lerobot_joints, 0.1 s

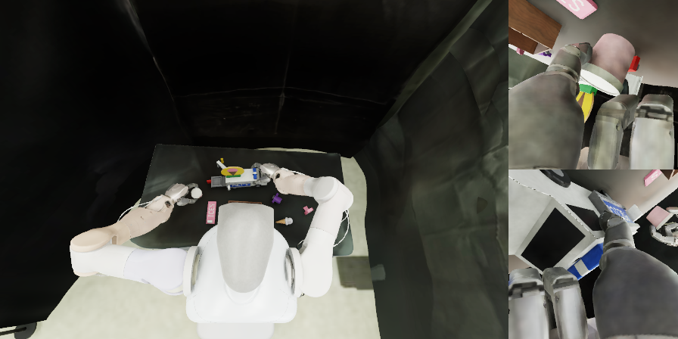R joints 102 -24 -59 81 -39 -30 12, 499 -46 79, -5 58 -81, -100 -10 -1, 73, tips -57 -57 202, -56 -147 200, -22 -78 98, -3 -80 91, 16 -86 80. L joints 86 -81 -35 104 -88 -29 8, 382 279 95, 18 -49 -85, 98 3 19, 48, tips -48 69 198, -47 128 198, -25 78 97, -3 80 94, 15 86 83. Camera -11 -22 1219, 44 -1 -90, 1 -100 2
{"right_j1.pos": 101.6, "right_j2.pos": -24.3, "right_j3.pos": -59.0, "right_j4.pos": 80.6, "right_j5.pos": -38.5, "right_j6.pos": -29.5, "right_j7.pos": 11.7, "right_grip.pos": 77, "right_thumb_x.pos": -57.1, "right_thumb_y.pos": -56.8, "right_thumb_z.pos": 201.6, "right_index_x.pos": -56.0, "right_index_y.pos": -146.9, "right_index_z.pos": 200.3, "right_middle_x.pos": -21.8, "right_middle_y.pos": -78.4, "right_middle_z.pos": 97.5, "right_ring_x.pos": -2.5, "right_ring_y.pos": -79.6, "right_ring_z.pos": 90.8, "right_little_x.pos": 15.6, "right_little_y.pos": -85.7, "right_little_z.pos": 80.4, "left_j1.pos": 85.9, "left_j2.pos": -81.3, "left_j3.pos": -34.7, "left_j4.pos": 103.7, "left_j5.pos": -87.6, "left_j6.pos": -29.1, "left_j7.pos": 8.3, "left_grip.pos": 48, "left_thumb_x.pos": -48.4, "left_thumb_y.pos": 69.2, "left_thumb_z.pos": 197.8, "left_index_x.pos": -47.1, "left_index_y.pos": 128.2, "left_index_z.pos": 198.4, "left_middle_x.pos": -24.6, "left_middle_y.pos": 78.5, "left_middle_z.pos": 97.5, "left_ring_x.pos": -2.8, "left_ring_y.pos": 80.0, "left_ring_z.pos": 93.5, "left_little_x.pos": 15.0, "left_little_y.pos": 85.6, "left_little_z.pos": 82.9}

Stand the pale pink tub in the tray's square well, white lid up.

{"right_j1.pos": 101.6, "right_j2.pos": -24.3, "right_j3.pos": -59.0, "right_j4.pos": 80.6, "right_j5.pos": -38.5, "right_j6.pos": -29.5, "right_j7.pos": 11.7, "right_grip.pos": 57, "right_thumb_x.pos": -57.0, "right_thumb_y.pos": -56.6, "right_thumb_z.pos": 201.6, "right_index_x.pos": -56.0, "right_index_y.pos": -146.8, "right_index_z.pos": 200.3, "right_middle_x.pos": -21.8, "right_middle_y.pos": -78.4, "right_middle_z.pos": 97.5, "right_ring_x.pos": -2.6, "right_ring_y.pos": -79.6, "right_ring_z.pos": 90.7, "right_little_x.pos": 15.6, "right_little_y.pos": -85.7, "right_little_z.pos": 80.4, "left_j1.pos": 88.7, "left_j2.pos": -76.8, "left_j3.pos": -32.4, "left_j4.pos": 108.9, "left_j5.pos": -90.8, "left_j6.pos": -26.0, "left_j7.pos": -4.5, "left_grip.pos": 28, "left_thumb_x.pos": -48.4, "left_thumb_y.pos": 69.1, "left_thumb_z.pos": 197.8, "left_index_x.pos": -47.1, "left_index_y.pos": 128.2, "left_index_z.pos": 198.4, "left_middle_x.pos": -24.6, "left_middle_y.pos": 78.5, "left_middle_z.pos": 97.5, "left_ring_x.pos": -2.8, "left_ring_y.pos": 80.1, "left_ring_z.pos": 93.4, "left_little_x.pos": 15.0, "left_little_y.pos": 85.6, "left_little_z.pos": 82.9}
